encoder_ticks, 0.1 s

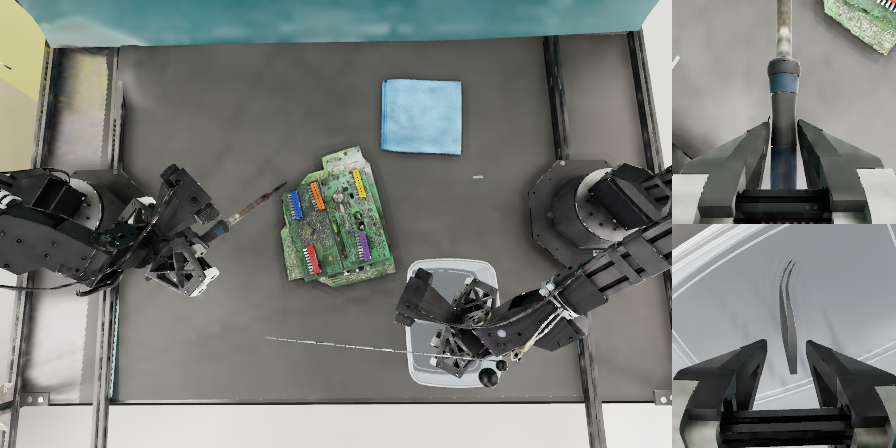R joints 39 9 36 -3 44 67, -193 -201 31, 2 4 -100, 89 -45 0, 25. L joints -28 -20 43 -159 -64 100, -58 212 150, 23 -24 -94, -73 -68 0, 18. Camera -158 -16 813, 19 2 -98, -1 -100 -2
2487,2154,2455,2018,2554,2811,25,1724,1816,2538,242,1321,3180,18

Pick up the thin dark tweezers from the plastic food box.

2481,2173,2467,2020,2524,2810,26,1724,1816,2538,242,1321,3180,0
